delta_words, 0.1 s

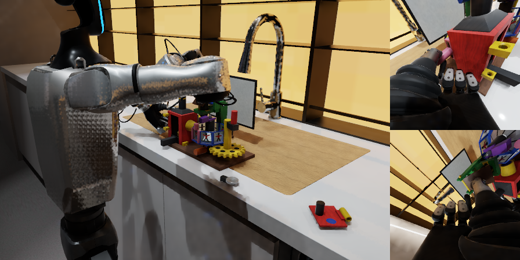R 12 166 861, 53 73 44, 5 49 -87, 25, tips -6 -76 142, -5 -116 143, 3 -82 91, 19 -84 92, 32 -91 85. L -48 309 1030, 99 -13 11, 12 99 7, 14, tips -1 88 136, -1 118 138, 6 89 85, 19 95 85, 32 100 78. Camera 378, 0 33 94, 100 0 0

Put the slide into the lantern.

R right 0 open 2t500499500i500501500 L right 0 tipaway 0 open 13t500500500i500500500m500500500r500500500
